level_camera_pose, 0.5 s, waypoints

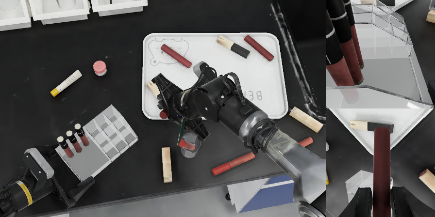R 12 823 368, -36 89 28, 64 45 -62, 17. L -210 942 281, 68 41 60, 66 -1 -75, 93. Camera 968, 0 91 41, 100 0 0
R503706342464589528564545438017 L447735320568541560566499425093

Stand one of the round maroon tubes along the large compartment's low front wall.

R470700326425564486540527412002 L447735320568541560566499425083
